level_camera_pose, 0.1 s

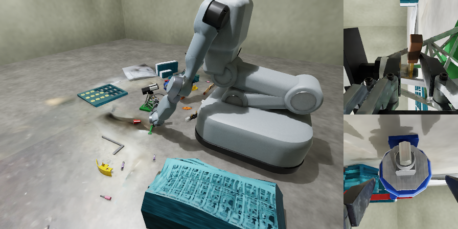R -18 707 1612, -37 50 78, -91 -1 -42, 84. L -126 672 1282, -13 -1 99, 1 100 1, 22. Camera 770, 0 54 84, 100 -1 0
R495677653463550578409499458084 L469668570487499599501600501022

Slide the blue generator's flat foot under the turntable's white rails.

R495678657464549579409499459085
